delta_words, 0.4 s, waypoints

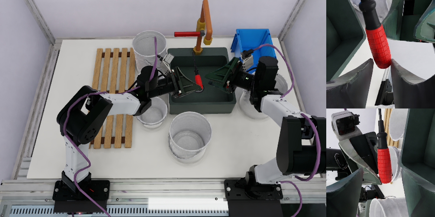R 164 742 532, -78 22 58, 36 93 13, 52. L 112 765 509, 93 8 36, 21 -91 -37, 22. Camera 943, -1 88 48, 100 1 0

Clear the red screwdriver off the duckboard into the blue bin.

R left 3 down 6 near 27 ccw 8 tipleft 1 open 1 L right 4 up 1 near 20 tipnear 1 cw 5 tipright 3 close 22
